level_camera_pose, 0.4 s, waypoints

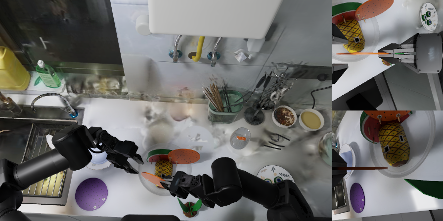R 19 1063 233, -58 77 27, -42 0 -91, 4. L -86 1019 281, 58 77 -27, -42 0 -91, 31. Camera 1252, 2 89 45, 100 -2 0
R505766308442577527458500409004 L478755320558577473458500409031

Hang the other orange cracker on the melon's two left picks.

R505766308443577527458500409000 L487766316558577473458500409031
